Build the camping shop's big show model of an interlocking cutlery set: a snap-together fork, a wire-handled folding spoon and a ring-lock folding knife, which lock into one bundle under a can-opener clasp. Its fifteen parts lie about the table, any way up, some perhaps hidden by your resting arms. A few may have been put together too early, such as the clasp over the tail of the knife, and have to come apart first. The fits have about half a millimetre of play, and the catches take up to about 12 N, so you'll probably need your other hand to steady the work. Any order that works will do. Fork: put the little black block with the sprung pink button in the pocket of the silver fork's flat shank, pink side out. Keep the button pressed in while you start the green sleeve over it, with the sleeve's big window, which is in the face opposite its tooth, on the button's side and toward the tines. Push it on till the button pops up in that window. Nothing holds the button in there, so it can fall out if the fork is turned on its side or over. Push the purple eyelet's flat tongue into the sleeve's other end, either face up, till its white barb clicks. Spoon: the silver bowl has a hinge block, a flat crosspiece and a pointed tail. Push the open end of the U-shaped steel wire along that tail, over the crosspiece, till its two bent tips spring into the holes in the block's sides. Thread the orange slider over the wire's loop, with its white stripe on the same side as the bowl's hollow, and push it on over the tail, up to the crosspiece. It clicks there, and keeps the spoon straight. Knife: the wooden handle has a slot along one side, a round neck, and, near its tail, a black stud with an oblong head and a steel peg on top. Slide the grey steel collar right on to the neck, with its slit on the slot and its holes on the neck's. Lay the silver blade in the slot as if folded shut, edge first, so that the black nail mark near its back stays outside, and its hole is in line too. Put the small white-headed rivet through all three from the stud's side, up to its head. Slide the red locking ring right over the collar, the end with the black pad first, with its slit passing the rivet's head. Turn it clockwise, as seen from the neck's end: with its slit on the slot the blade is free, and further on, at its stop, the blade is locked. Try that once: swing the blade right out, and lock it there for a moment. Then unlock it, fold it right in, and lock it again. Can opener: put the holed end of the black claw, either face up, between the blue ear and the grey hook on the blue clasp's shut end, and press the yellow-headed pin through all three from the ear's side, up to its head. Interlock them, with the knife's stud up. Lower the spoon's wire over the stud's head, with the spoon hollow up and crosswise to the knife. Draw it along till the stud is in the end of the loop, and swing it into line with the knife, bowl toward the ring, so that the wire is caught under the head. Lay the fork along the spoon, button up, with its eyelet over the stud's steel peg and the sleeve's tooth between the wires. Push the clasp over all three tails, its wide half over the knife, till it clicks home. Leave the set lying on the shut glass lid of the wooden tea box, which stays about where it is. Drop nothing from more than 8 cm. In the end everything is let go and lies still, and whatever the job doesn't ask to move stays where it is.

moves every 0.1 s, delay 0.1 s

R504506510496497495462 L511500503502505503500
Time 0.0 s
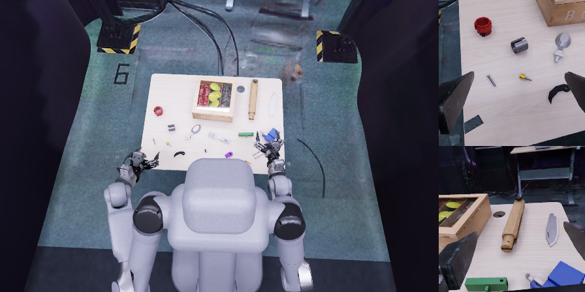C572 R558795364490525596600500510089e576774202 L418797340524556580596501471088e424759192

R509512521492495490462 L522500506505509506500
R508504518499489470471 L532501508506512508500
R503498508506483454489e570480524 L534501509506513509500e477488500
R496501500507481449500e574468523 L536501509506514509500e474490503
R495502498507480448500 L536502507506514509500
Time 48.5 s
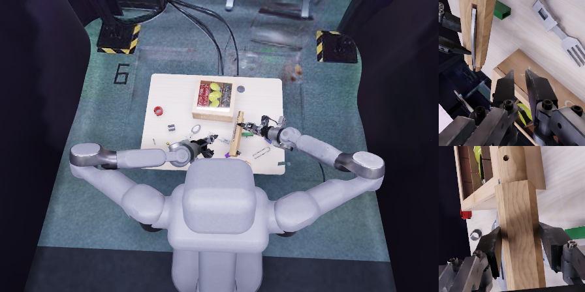C572 R528815378428556541559581492040e633720292 L498810362551567553426566488013e375729304

R497492494502493497490 L480494502494492495500
R495493488501491496490 L473496501491489493500
R495494492501494498490 L477497503494492496500
R495494492501493498490 L479496503494492496500
R494495487501490497490 L472498503490489493500e489495473
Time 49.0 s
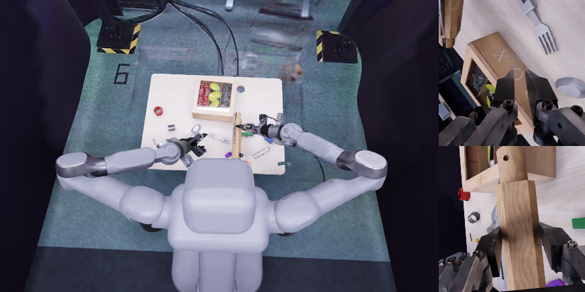C572 R526812374426559532563577503040e633718293 L484810362548572551436568465013e368724292

R494495492501493498490 L477497505494492495500e492497478
R493495491501493498490 L476498507494491496500
R492496486501490497490 L471499504491489494500
R493496490501493498490 L475498507494491496500
R493497490501493498490 L476499507494491496500
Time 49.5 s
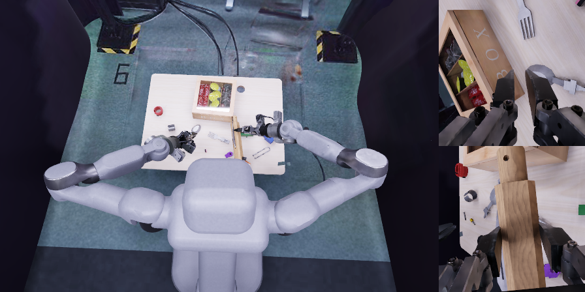C572 R522810369425562523566574513040e632716294 L470811365545575548449566445013e364721283

R493498486501490497490 L472500506491489494500
R493498490501492498490 L475499508494491497500
R493498491501493498490 L475499509494492497500
R493499486501490497490 L471501507491489494500
R493498489501493498490 L473500510495491496500
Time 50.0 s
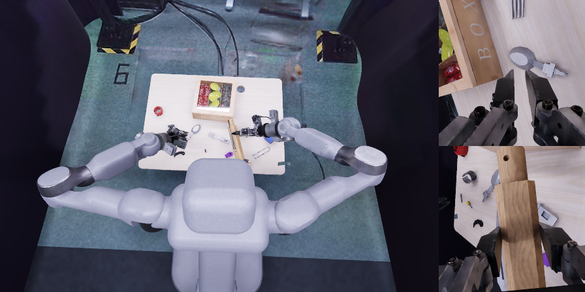C572 R520810363426566512567570525040e631714297 L457812366544579543466559427013e363718277

R493499490501493498490e495489510 L475501509494491496500
R493501486501490497490e493487514 L472502507491489494500
R495500490501492497490 L475501509494491497500
R495501490501493497490 L475502510494491497500
R494503486501490497490 L472504509491489494500
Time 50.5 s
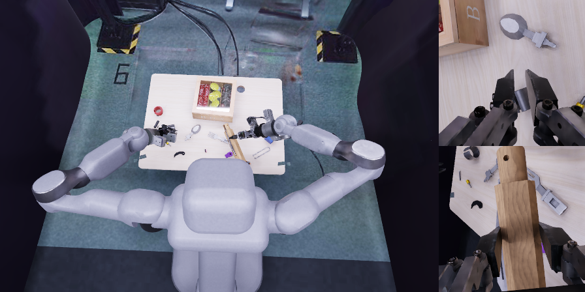C572 R517810358428569504566567535040e628711302 L446815369543582539482550415013e362716274

R493502488501492498490e491488513 L475502510494491496500
R494503491501493498490e489484515 L474504511494491496500e500505497
R495505487501491496490 L473507511491489494500e501507500
R496504490501493497490 L476506511494491496500
R496504492501493498490 L482508510495492497500
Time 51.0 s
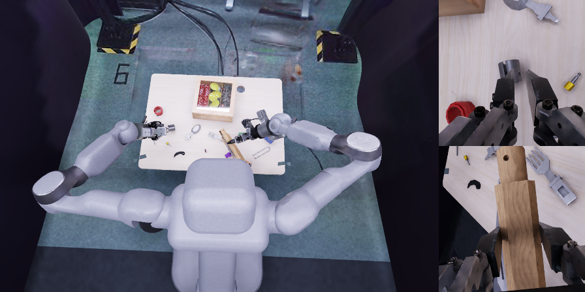C572 R514811352431572495563563546040e624706308 L432818374543584535502538407013e362718274

R497506492501493498490e486486516 L486510509494492496500
R496507492500493498490e483482519 L484511510494492496500
R499506494500495497490 L488507508496494497500
R500506498501496497490 L496506508497496498500
R500506498501496498490 L502507507498498499500
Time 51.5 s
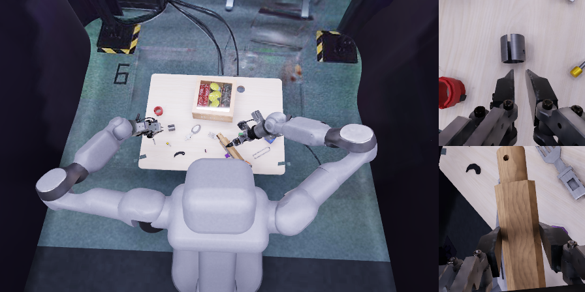C572 R512814349434574489560561552040e620702313 L426823377543584532514528405013e363719276

R500506498500496499490e486487513 L504507506499498499500
R500505498e484484513 L502506504
R502505499500498498490 L503505504499499499500
R502504499501498498490 L503505503498499499500
R500504499501497499490 L503505503499498499500
